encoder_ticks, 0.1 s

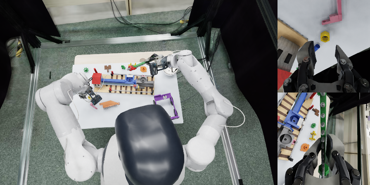R joints 158 48 -155 -77 -86 -52 -18, 555 -62 258, 26 86 -45, 72 14 68, 9. L joints -24 -69 84 -86 74 -21 22, 426 344 53, 0 2 -100, -67 74 2, 42. Camera 9 16 1235, 33 -2 -94, -5 -100 0
3846,2595,284,1172,1066,1456,1843,9,1775,1260,3001,1068,2890,1805,2301,42

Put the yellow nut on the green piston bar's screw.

3846,2595,284,1172,1066,1456,1843,0,1790,1258,2998,1078,2889,1808,2298,43
